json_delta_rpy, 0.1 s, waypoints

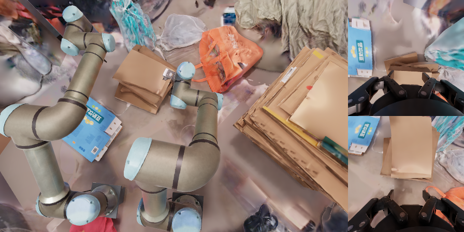R 661 -92 235, 16 23 -96, 94 -33 8, 87. L 797 300 303, -1 -15 -99, 90 -44 6, 86. Camera 241 -193 1255, 23 8 -97, 10 -99 -6

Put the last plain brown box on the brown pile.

{"done": true}
